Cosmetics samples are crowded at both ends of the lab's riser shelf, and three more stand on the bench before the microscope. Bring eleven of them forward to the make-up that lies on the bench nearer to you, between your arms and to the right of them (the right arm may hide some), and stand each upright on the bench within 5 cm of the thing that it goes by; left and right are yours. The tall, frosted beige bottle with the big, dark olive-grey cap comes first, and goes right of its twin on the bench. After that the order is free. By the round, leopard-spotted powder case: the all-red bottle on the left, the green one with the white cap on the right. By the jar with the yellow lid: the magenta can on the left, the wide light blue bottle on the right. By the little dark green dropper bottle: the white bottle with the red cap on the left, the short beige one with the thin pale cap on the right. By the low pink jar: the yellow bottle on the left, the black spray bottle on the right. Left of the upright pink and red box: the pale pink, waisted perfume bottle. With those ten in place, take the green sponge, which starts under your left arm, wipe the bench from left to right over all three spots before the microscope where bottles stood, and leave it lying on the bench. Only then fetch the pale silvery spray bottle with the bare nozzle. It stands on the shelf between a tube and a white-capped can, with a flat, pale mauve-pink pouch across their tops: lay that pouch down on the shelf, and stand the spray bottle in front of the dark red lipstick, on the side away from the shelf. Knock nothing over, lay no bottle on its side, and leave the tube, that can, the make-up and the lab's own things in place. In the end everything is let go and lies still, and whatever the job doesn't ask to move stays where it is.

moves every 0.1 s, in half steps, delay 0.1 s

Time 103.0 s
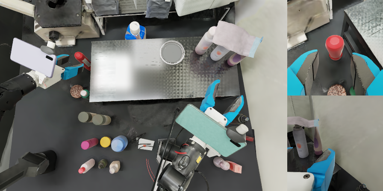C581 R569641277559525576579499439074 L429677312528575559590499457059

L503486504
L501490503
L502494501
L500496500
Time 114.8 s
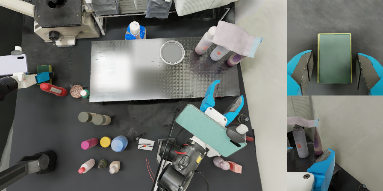C581 R569641277559525576579499439074 L378710308496589545600500508079

L498504499
hold
L498498499498500499492
L498496499500500500492
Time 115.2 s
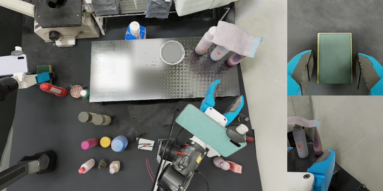C581 R569641277559525576579499439074 L378710307496589545600500508077

L500488500500500500485
L501482498500500500485
L501470498500502500485
L503460499500502500485
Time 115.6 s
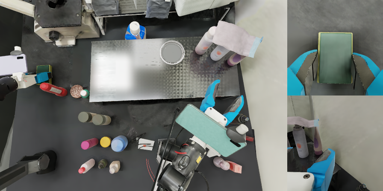C581 R569641277559525576579499439074 L377710307496590544600500509058

L502464501500502500485
L502472501503500499492
L503480499503500499492
L503484499503502499492
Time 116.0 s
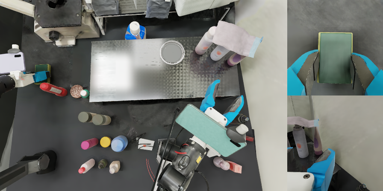C581 R569641277559525576579499439074 L377707307496590544600500509056

L503484499
L503484499
L504486500
L502490501
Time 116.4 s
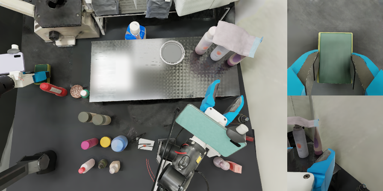C581 R569641277559525576579499439074 L377706307496590544600500508056

L502494501
hold
hold
hold
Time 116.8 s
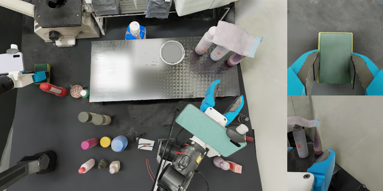C581 R569641277559525576579499439074 L377705307497589545600500508056

hold
L512494520500508500490
L521488540500514500490
L535484568502526501490
L550490583502534501490
L549508571499534502490
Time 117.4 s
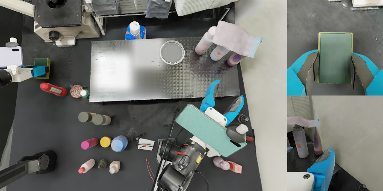C581 R569641277559525576579499439074 L379701315500588547600500500056

L543524554499528502490
L529546530495518502490
L519560515491512500490
L510554510494506499490
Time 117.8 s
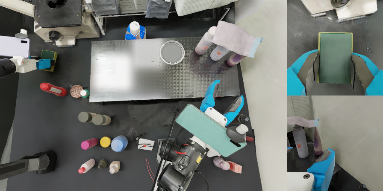C581 R569641277559525576579499439074 L384704323506589546599501486056

L507544508
L502532508
L500530504
L499526502
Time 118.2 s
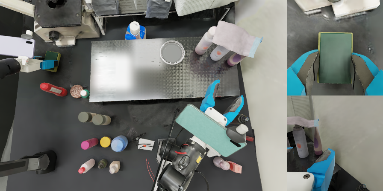C581 R569641277559525576579499439074 L386708324508589545599500483056

L500524500
L500520500
L500520500
L501520498
L501520498
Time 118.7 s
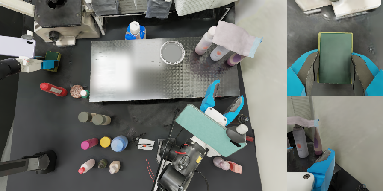C581 R569641277559525576579499439074 L385709324508589545599500484056

L501516498
L501510498
L500504500
hold
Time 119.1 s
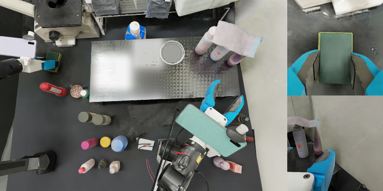C581 R569641277559525576579499439074 L385711324508589545599500484056

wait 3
L507502499
L514504499
L553504500
L589504497
L601506492
L594508484
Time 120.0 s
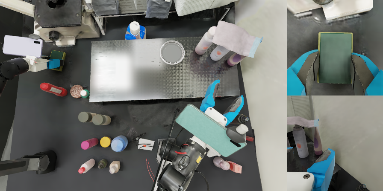C581 R569641277559525576579499439074 L393710326507588546599500484056

L583510478
L577510477
L576510479
L576510479
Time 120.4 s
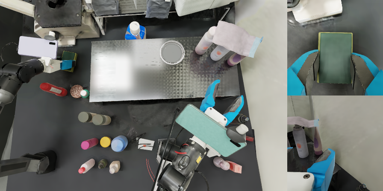C581 R569641277559525576579499439074 L407710324507589546599500483056

L575510480497500498490
L575508480
L575508480
L578508480
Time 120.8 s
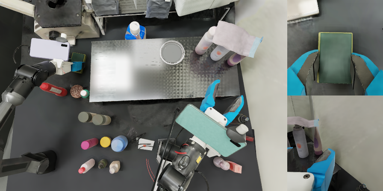C581 R569641277559525576579499439074 L419710323508588546599500483056

L561508482
L545508482
L527508485
L517508486
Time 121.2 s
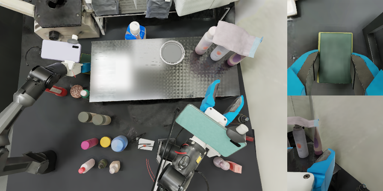C581 R569641277559525576579499439074 L429711321509588546599499483056

L508504491
L503500490
L500496491
L500494491
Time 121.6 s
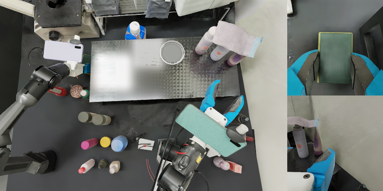C581 R569641277559525576579499439074 L430711321509589546599499483056

L499492493498500503525
L500492496499500502525
L500494496499500502516
L501492498
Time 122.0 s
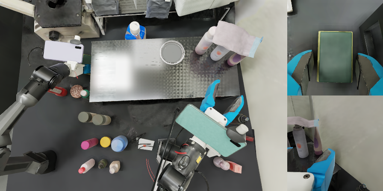C581 R569641277559525576579499439074 L430711320508589545599499483079

L501492498
L501492498
L502494501
L502494501
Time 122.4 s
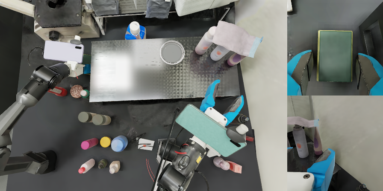C581 R569641277559525576579499439074 L430710320508589544599500483080

L499496502
hold
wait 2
R496500503495496493500 L494478499502498497500
R494498506489494487500 L488460498504496493500
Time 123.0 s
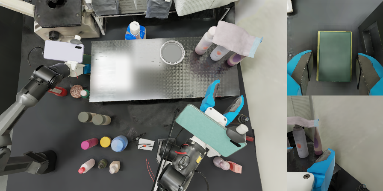C581 R569641277559525576579499439074 L431710320508589545599500483080

R491494511481488473500 L473424494510492487500
R487490515475482463500 L463394493515490481500
R485486522470478456500 L436380480519486479500
R487486523467478452500 L415380468520484481500
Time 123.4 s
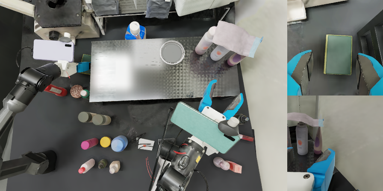C581 R568641278557526578582481446074 L427698319511586550599494487080

R488484525468478450500 L387400452519482487500
R488484525469480448500 L371416443517480494500
R488484525469480448494 L361432438515480502500
R490484526471480449494 L358442434517480507500
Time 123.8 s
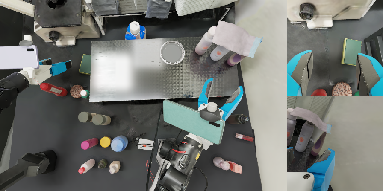C581 R566639281554525580578450462073 L408681313510579561599489497080

R489484528471480449485 L371452436516482512500
R491482527474482449488 L387460441514484515500
R494482527475482447485 L413472451511488513500
R493482528477482448487 L430480458508492514500
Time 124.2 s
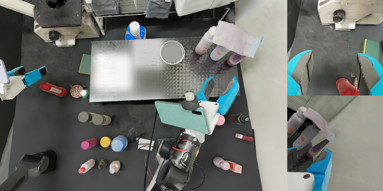C581 R564636285551523583564426481055 L388673303499573568600494507080

R495488529477484448486 L455492474506496510500
R497494530477484451492 L477498487503498506500
R497498533476486452500 L491500495
R496498535478486453500 L494498499
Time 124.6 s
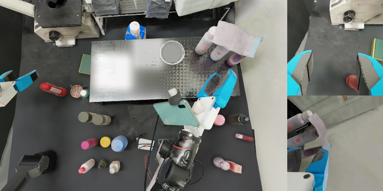C581 R563633289548519585541409497039 L381671299494572569600499510080

R498498540482486455500
R499500543482486458500
R505500544486488467500
R510500543488490473500
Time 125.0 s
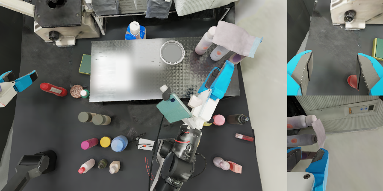C581 R562631295544517588519402509039 L381671298493572569600500510080

R514502536491492479500
R515504531494492483500 L501498503
R512506520496494491500
R508508511499494497500
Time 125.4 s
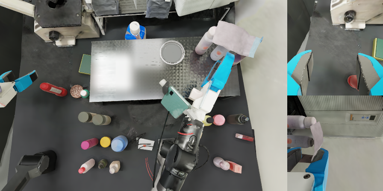C581 R563631300543515589507401514039 L381671298493571570600500510080

R507508504
R508508502
R509508500
R507508499
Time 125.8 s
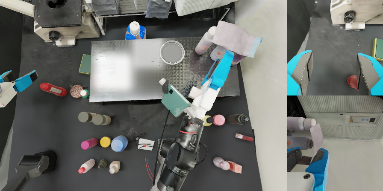C581 R563631301542515589507401514039 L381671299493571570600500509080

R505506498
R503502499
hold
hold
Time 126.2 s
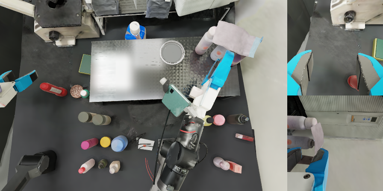C581 R564631301543516589507401514039 L381671299493571570600500509080

hold
R510494503503502499500
R520490505504506497500
R523488515504504497500
R519490522
R517492528
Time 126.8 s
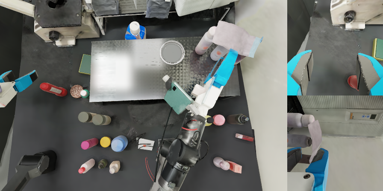C581 R567631303545515588506401513039 L381671299493571570600500509080

R515490531
R512486532
R510482531
R505480524
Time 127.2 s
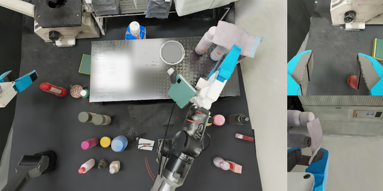C581 R571633307546516587507401514039 L381671299493571570600500509080

R503480520
R491486516501494498500
R480490516500492500500
R480490512500492500492
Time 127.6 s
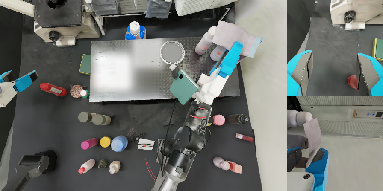C581 R572633310546516587507401514039 L381671299493571570600500509080

R482492508500494500492
R485492506500494500485
R487492507500494500485
R487494507500494500488
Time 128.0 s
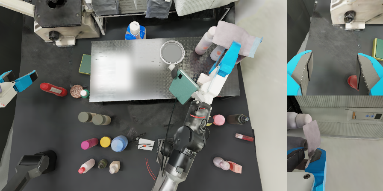C581 R571632310545516588507401514023 L381671299493571570600500509080

R487492507500494500494
R489494503
R494496503
hold
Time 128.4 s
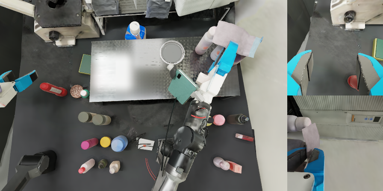C581 R569631311543516589506401514014 L381671299493571570600500509080

hold
R501498498500500500494
R501500498500500500494
R504500497500502500492
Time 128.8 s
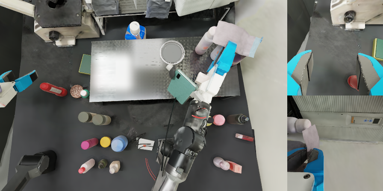C581 R568631312542516589506401514009 L381671299493571570600500509080

R504500497500502500494
hold
R503504499
R503504499
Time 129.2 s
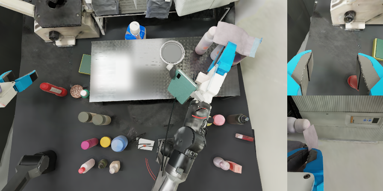C581 R568631312542515589507401514004 L381671299493571570600500509080

R501504498
R500498500
R499494502
R497484501
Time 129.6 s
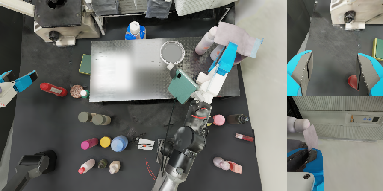C581 R569630311543515589506401514003 L381671299493571570600500509080

R497472501
R497462501
R499454502
R500466500
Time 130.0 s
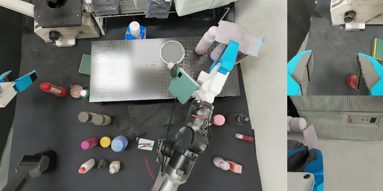C581 R569627311543516589506401515003 L381671299493571570600500509080

R500480500
R500492500
R499496502
R496494503
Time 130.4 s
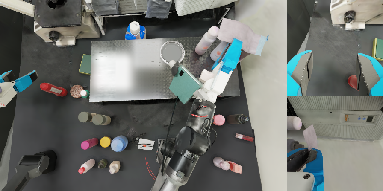C581 R569624311544516589507401515003 L381671299493571570600500509080

R496492503
R496492503
R496494503
R499498502
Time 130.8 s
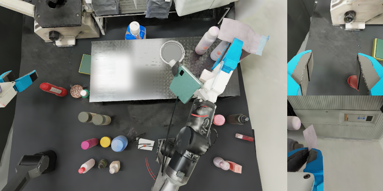C581 R569624311544516589507401514003 L381671299493571570600500509080

hold
hold
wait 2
R474498501501494494498
R448494503500488491498
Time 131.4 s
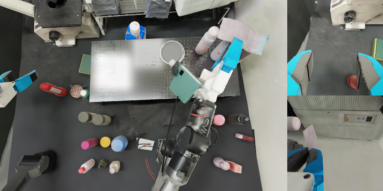C581 R569624311543516589506401515003 L381671299493571570600500509080

R401500504502474485498
R369498500504464481498
R343506497504454481498
R334514494503450486498
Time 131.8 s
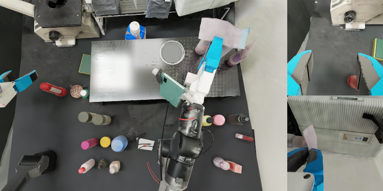C581 R552625313528514595497401516003 L381671299493571570600500509080

R333532491501450494498
R334546489497450501498
R339560485491450504498
R341566481489450508498
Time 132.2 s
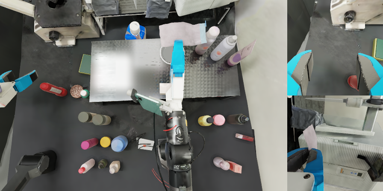C581 R524630313498515599488402515003 L381671299493571570600500509080

R344574476484452507498
R346580473481454505498
R350582468480456503498
R353588468479458500498
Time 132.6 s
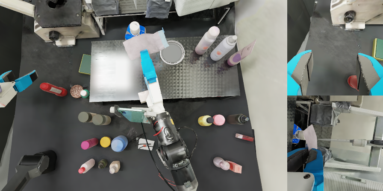C581 R498641309469523592487403520003 L381671299493571570600500509080

R378592472479466497498
R401590476480472495498
R436578483482484495498
R460566489486490497498
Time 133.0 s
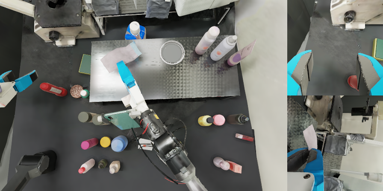C581 R478655304452535580481407530003 L381671299493571570600500509080

R482552495492496498498
R492544498
R498536499
R498532499
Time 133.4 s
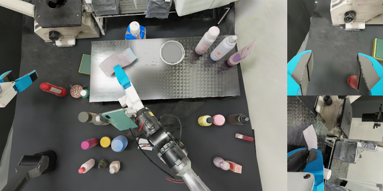C581 R475663304451540577478408534003 L381671299493571570600500509080

R501530498
R502528497
R502526497
R505528496
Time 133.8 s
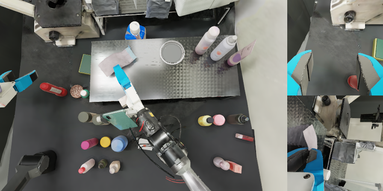C581 R474664304450538578479407531003 L381671299493571570600500509080

R505528496495502497514
R505526496495502497513
R505526496495502497509
R505522496
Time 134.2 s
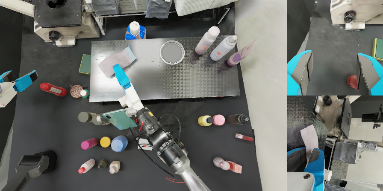C581 R474666304450539577479408533015 L381671299493571570600500509080

R505514496
R501506498
R504510489497500498500
R509516480495500497500
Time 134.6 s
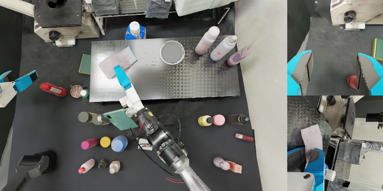C581 R475669304451541577477409535015 L381671299493571570600500509080

R517510470
R522502464
R526498462
R528496463
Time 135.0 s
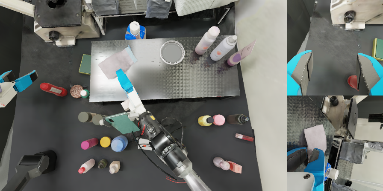C581 R477669300451543576476410536015 L381671299493571570600500509080

R518486471502500501500
R508476482505500503500
R501476489505500503500
R500480496
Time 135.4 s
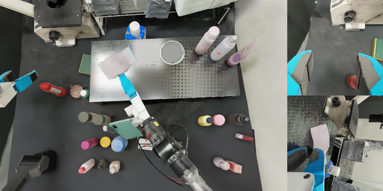C581 R480669295451543575476410536015 L381671299493571570600500509080

R501484498
R500484500
R498484499
R498484499
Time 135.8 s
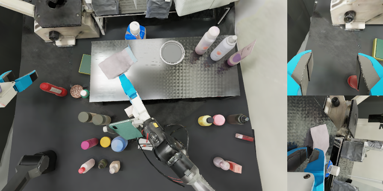C581 R480668295451543576476410536015 L381671299493571570600500509080

R500486500
R499490502
R499492502
R499494502
